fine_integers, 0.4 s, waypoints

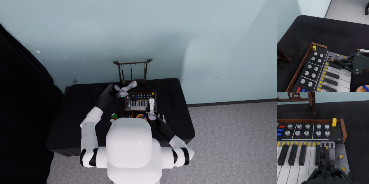R 518 -137 49, 85 -3 -52, -3 -100 0, 10. L 566 1 132, 22 -66 -72, -95 -31 0, 30. Camera -148 -30 1257, 57 1 -82, -1 -100 -1
51801,-13692,4930,27239,-443,15324,985,56570,75,13168,20710,-15028,8417,3025

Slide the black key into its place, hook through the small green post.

52317,-13809,4913,27237,-452,15358,0,56582,66,13179,20710,-15026,8418,2978
